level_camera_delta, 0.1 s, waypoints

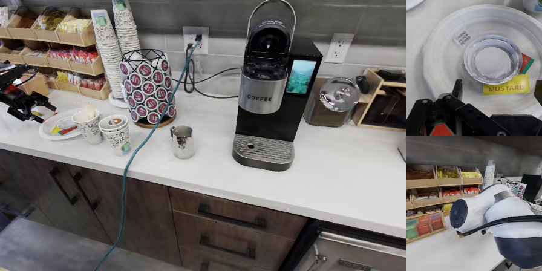R -626 427 694, 75 66 3, 3 0 -100, 88. Camera 478, 0 61 79, 100 0 0

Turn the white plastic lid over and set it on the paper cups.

R500494512499498497500
